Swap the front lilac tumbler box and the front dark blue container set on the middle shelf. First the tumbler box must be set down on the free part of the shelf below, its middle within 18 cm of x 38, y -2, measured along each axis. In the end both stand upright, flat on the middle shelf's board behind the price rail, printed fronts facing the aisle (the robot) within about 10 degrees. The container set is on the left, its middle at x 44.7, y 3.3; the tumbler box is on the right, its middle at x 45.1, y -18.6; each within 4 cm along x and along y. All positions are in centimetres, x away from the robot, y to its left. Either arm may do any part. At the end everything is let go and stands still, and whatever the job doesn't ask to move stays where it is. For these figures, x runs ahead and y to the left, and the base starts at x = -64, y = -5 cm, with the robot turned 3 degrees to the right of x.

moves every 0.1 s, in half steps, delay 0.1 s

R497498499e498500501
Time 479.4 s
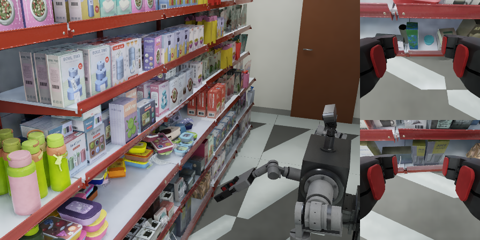C520 R569830787435568536545496589106e704772728 L476846591431566529539501592106e614773525 E500515

R488488499499502503500e494500501 L505506496
R476480491496504506500e487500500 L505508496
R467472485493504508500e480498500 L503506497
R457464478492506510500e474498501
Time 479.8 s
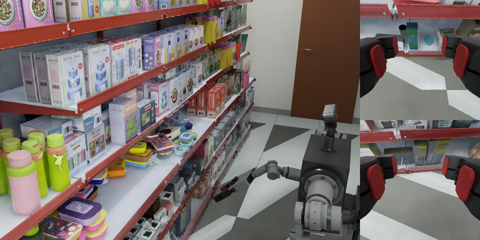C520 R567829785435568535547500588106e703772728 L476846591431566529539501592106e614773525 E500515

R449456475491508513500e468496502
R441450468489510514500e461494502
R435442464487510515500e455492503
R429434460483510516500e450490501
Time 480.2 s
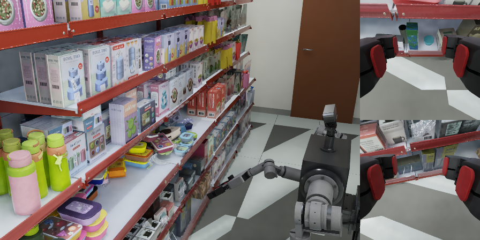C520 R555821778431565533553513584106e696771728 L476846591431566529539501592106e614773525 E500515

R425426457482512519500e447488500
R423416452482514519500e445484501
R423412447481512520500e441482501
R422404445480512523500e443480500
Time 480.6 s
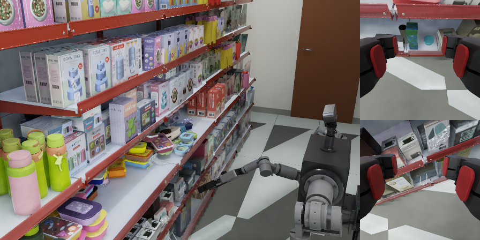C520 R540806767426560531557532575106e685768728 L476846591431566529539501592106e614773525 E500515

R424396445480514523500e440476499
R427392441480514523500e439472497
R429382440479512525500e440468499
R433378440479512525500e442466498
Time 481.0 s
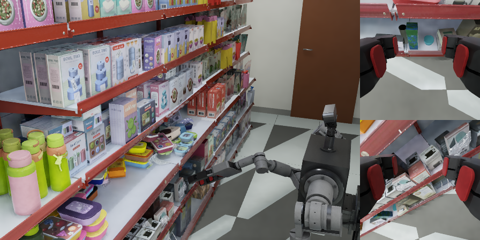C520 R524786754420553529558553562106e672762727 L476846591431566529539501592106e614773525 E500515

R439378440479512525500e441462496
R443370438479512527500e442460494
R451370437479512527500e444456493
R459370440479510527500e448456491
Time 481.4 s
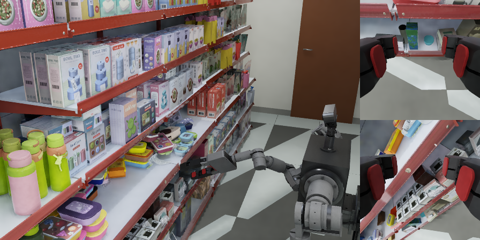C520 R511761740414542529551572546106e660754726 L476846591431566529539501592106e614773525 E500515

R464370442479510527500e450454492
R471372441479510527500e454452490
R476372443479508527500e457452489
R481376445479506527500e462454489
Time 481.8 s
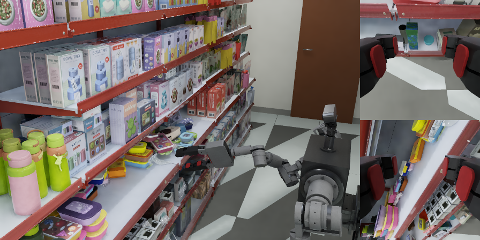C520 R504735728410530530539588529106e650745724 L476846591431566529539501592106e614773525 E500515

R487384447481504526500e466456489
R492388449483504525500e468456488
R497394451485504525500e472456487
R501400453484504523500e474460487
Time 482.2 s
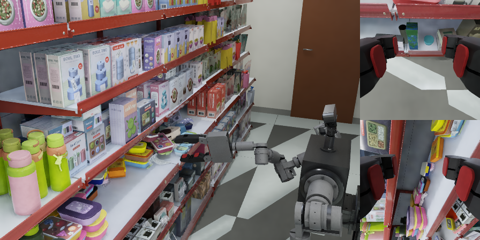C520 R501713716406517531523596514106e643736722 L476846591431566529539501592106e614773525 E500515

R503412459486502522500e479464488
R507418462489500520500e485470491
R507428468490500516500e484470490
R507440473491500513500e487474491
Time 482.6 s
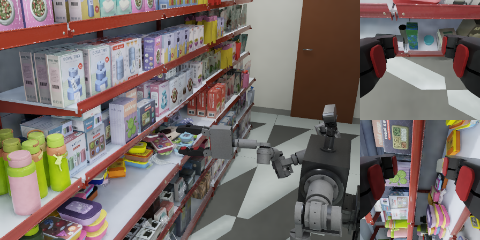C520 R502696708405507531508600503106e639729720 L476846591431566529539501592106e614773525 E500515

R507452477494500511500e490480493
R506464484495500509500e493486494
R503476492498500505500e497492497
R503488497e499498498
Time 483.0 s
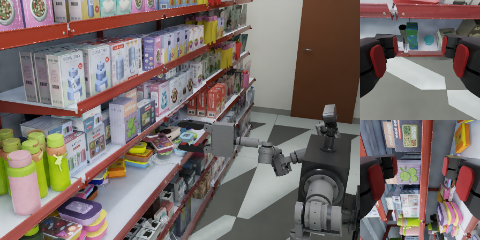C520 R502688704405502531502600498106e637725718 L476846591431566529539501592106e614773525 E500515

R502492499
R502492499
R502494499
R501494497
R502492499
R502496499
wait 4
L496492506499502503500e496500502
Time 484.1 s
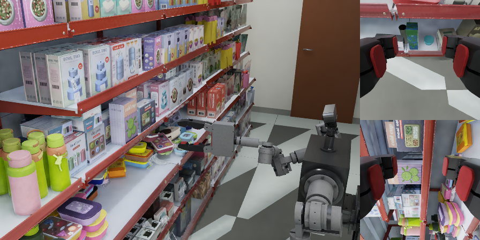C520 R503687704405501531501600499106e636725718 L476846591431566529539501592106e613773526 E500515

L485468525496508506500e487498506
L470436549492516512500e473498512
L456402573489522520500e460494518
L450374589484526527500e449492523
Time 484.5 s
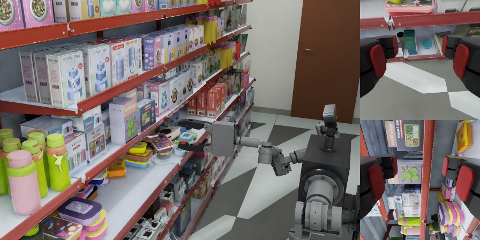C520 R502687703405501531501600499106e636725718 L473837598429563532546507588106e610773527 E500515

L449346600479530531500e441488529
L450320608477534537500e433482532
L458302611475536542500e430476534
L470286613471536546500e426470536
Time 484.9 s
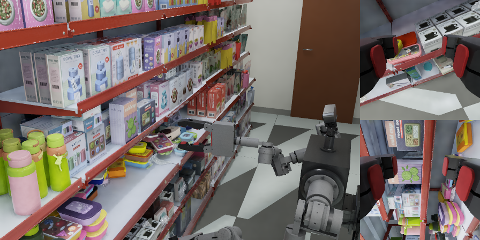C520 R502687703405501531501600499106e636725718 L463802620424550541561534572106e598770533 E500515

L483276607468534550500e423464539
L498270597467532552500e425458538
L515272590466530555500e428454535
L527282578466526555500e432450533
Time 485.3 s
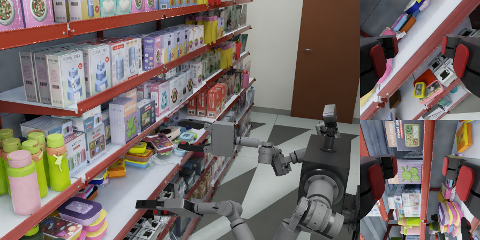C520 R502687703405501531501600499106e636725718 L461755643420531551555571543106e582762541 E500515

L540294568467522552500e438446533
L548306557469518552500e442444533
L555324548471516548500e451446527
L553348535474512545500e460450523
